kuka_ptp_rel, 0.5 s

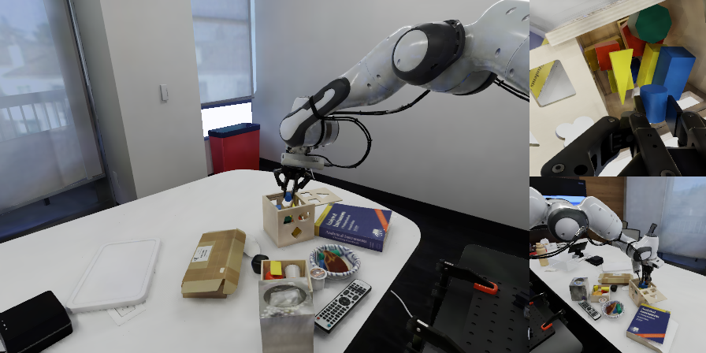R joints -32 63 13 -69 -6 138 27, 730 -278 149, 17 8 -98, 75 63 18, 24. Camera 158 544 616, 59 -72 -37, -78 -63 -3

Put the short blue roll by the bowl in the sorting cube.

PTP_REL {A1 0.04, A2 0.29, A3 -0.04, A4 0.48, A5 -0.02, A6 -0.29, A7 0.00}
GRIP(0.4)
